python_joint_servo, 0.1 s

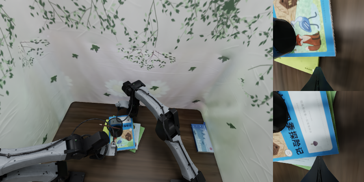R joints 40 144 144 -91 -11 -45, 344 9 95, -13 13 -98, 99 -8 -14, 0. L joints -61 60 34 -39 -15 34, 154 138 79, 43 -22 -88, -90 -3 -43, 0. Camera -112 -33 826, 68 2 -73, 6 -100 3
right.servo_j([0.696, 2.518, 2.516, -1.585, -0.185, -0.783])
right.gripper.move(0.000)
left.servo_j([-1.057, 1.052, 0.590, -0.673, -0.268, 0.588])
left.gripper.move(0.000)

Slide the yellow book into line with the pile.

right.servo_j([0.679, 2.522, 2.505, -1.598, -0.147, -0.819])
left.servo_j([-1.061, 1.090, 0.532, -0.634, -0.313, 0.613])
